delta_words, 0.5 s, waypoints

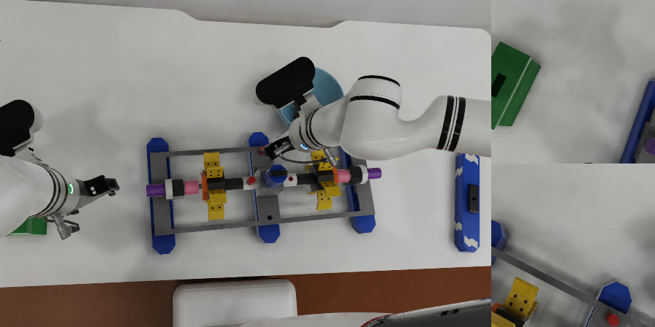R 186 751 221, -10 98 15, 80 -1 60, 27. L -128 699 103, 12 99 10, 87 -15 46, 57. Camera 892, 16 96 23, 99 -17 0

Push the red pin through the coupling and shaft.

R right 0 close 1 L left 152 down 88 near 29 tipaway 4 cw 25 tipleft 10
